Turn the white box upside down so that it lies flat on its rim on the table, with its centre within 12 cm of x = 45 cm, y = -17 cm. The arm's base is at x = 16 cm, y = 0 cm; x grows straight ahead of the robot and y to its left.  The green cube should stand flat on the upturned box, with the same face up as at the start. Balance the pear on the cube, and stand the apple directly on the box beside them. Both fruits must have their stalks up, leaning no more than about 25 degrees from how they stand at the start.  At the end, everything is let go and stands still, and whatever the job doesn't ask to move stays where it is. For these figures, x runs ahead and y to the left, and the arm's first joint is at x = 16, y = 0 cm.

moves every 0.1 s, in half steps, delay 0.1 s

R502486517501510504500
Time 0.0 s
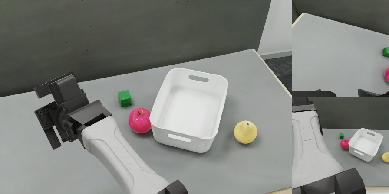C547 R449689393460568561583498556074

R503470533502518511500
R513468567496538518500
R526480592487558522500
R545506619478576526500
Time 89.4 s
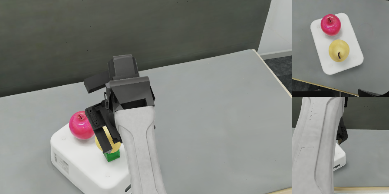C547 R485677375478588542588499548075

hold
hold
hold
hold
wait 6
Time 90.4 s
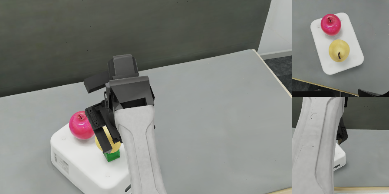C547 R484677375478588541588499548075

done
